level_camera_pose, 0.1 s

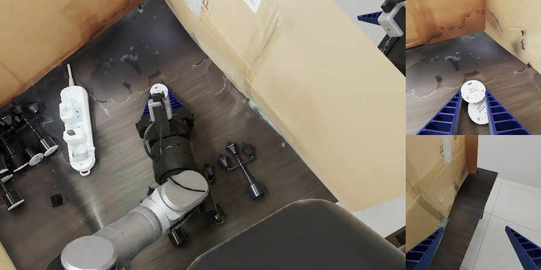R 267 779 371, -66 56 50, 59 -1 81, 103. L -98 994 335, -21 36 91, 98 0 22, 38. Camera 1013, 0 97 23, 100 0 0
R567695343434556550559499581103 L476748334479536591598500522038

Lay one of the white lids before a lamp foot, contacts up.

L476748334480536591598500522031
